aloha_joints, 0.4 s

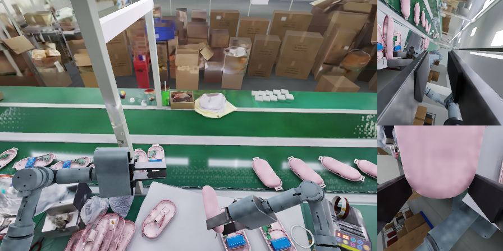R joints 134 -89 -87 -89 53 109 9, 455 -102 159, -6 75 -65, 7 -65 -76, 82. L joints -121 -93 100 -117 -72 79 -53, 539 77 360, 15 -98 -10, 27 -6 96, 24. Base. Camera 215 -1 808, 76 0 -64, 0 -100 0
[-2.107, -1.627, 1.745, -2.050, -1.265, 1.384, -0.928, 0.28, 2.331, -1.546, -1.510, -1.561, 0.918, 1.907, 0.161, 0.93, 0.000, 0.000, 0.000]

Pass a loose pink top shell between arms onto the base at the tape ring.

[-2.107, -1.627, 1.744, -2.050, -1.265, 1.384, -0.928, 0.28, 2.261, -1.448, -1.508, -1.720, 0.537, 2.007, -0.056, 0.87, 0.000, 0.000, -0.001]
